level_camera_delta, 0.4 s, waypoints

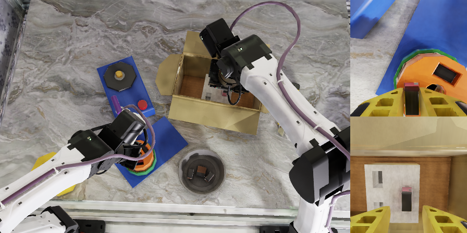R 119 774 382, 7 96 28, 98 0 -21, 30. L -144 856 225, 12 95 29, 92 0 -39, 13. Camera 935, -2 94 35, 100 2 0

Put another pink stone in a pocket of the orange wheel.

R500500501500500500499 L499504499499499501514
